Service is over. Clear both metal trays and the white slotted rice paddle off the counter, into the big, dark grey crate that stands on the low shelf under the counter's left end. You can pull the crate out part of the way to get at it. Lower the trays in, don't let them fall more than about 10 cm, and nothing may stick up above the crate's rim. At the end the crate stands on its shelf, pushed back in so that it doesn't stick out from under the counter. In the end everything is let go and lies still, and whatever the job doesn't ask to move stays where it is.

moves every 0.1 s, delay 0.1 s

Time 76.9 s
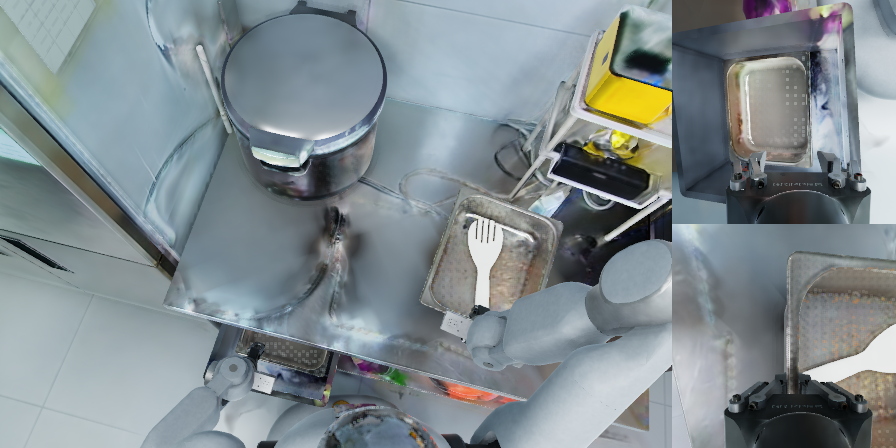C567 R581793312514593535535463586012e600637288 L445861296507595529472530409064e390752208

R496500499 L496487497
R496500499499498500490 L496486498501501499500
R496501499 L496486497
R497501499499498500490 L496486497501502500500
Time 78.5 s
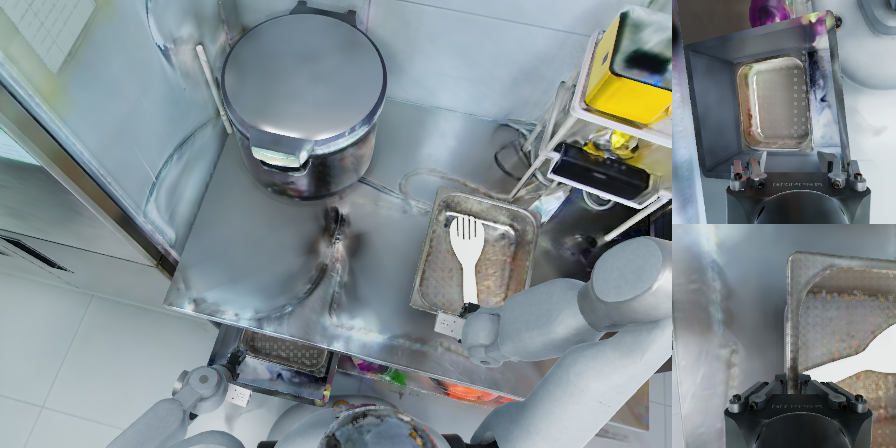C567 R575793313510593534526464590012e598637289 L437841290511594532468534411064e377731203

R496501499499498500490 L499490499
R496501500500497500490 L497488498501501499500
R495501499499497500490 L496486499
R496501499499497500490 L496486497500502500500
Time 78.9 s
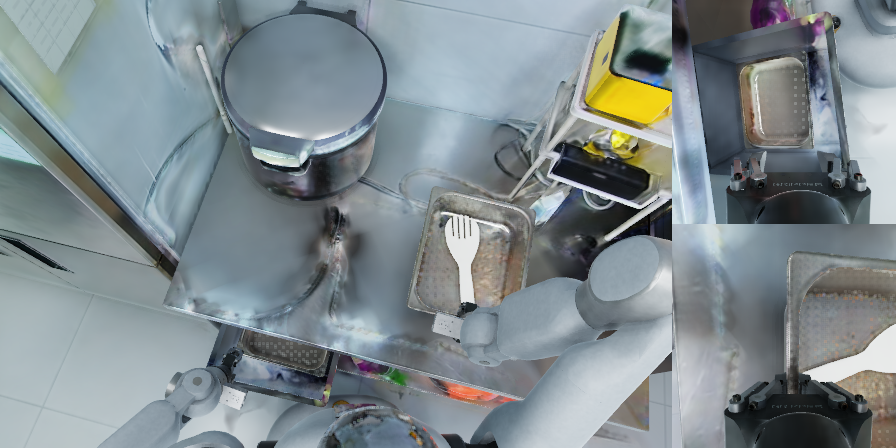C567 R573793313508593534523465591012e597637289 L435837289511594533467535412064e375724203

R496501499499497500490 L497486499
R496501500499497500490 L497486499501502499500
R495501499 L497486498
R495500500500497500490 L496486498
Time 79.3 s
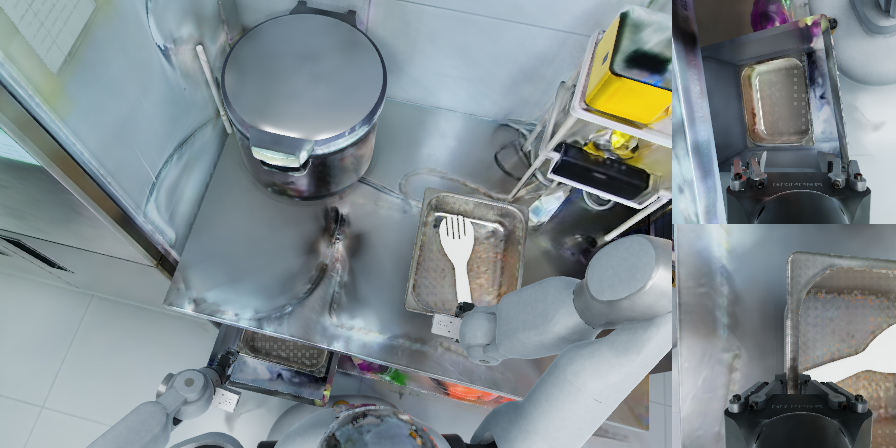C567 R572793313507594534520465592012e596636290 L433831288512594533466535413064e373717202

R497501499 L499490499501501499500
R497501499499498499490 L499490499
R496501498499498499490 L498488498501501500500
R495501499499497500490 L498486499501502500500
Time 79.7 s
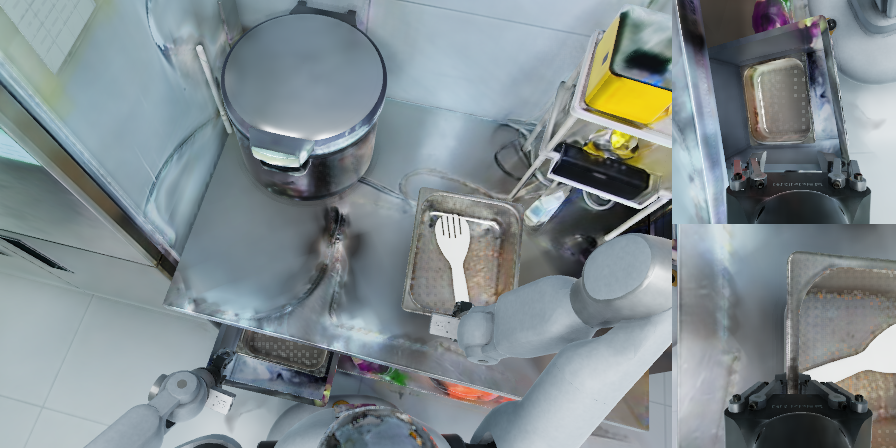C567 R571793314507594534517465592012e595636290 L431827288513593534465536414064e373712199

R496501499499497500490 L498486498
R496501499499497500490 L497485500501501499500
R496500500 L498485499
R495500500499498500490 L497486499500501499500
